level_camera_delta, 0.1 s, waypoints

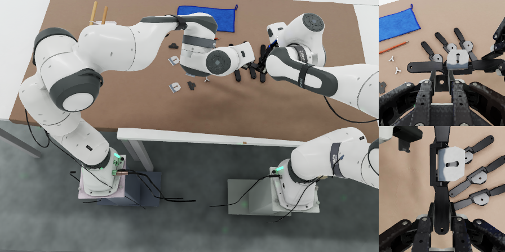R 297 965 653, -21 96 19, 44 -9 90, 24. L 190 928 665, 30 76 58, 88 2 -48, 23. Camera 1114, 1 93 37, 100 -1 0

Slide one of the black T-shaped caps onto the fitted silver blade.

R499500499499500500477 L535498515505496497477
